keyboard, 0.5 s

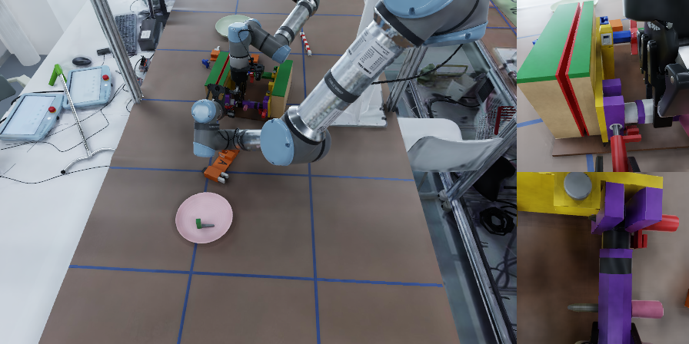R -80 963 1054, 1 98 -21, -21 -20 -96, 31. L -154 955 995, 10 69 72, 97 9 -23, 28. Camera 1026, 0 82 58, 100 0 0

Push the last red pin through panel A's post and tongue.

R> x31 L> d2 f1 s1 i4 j18
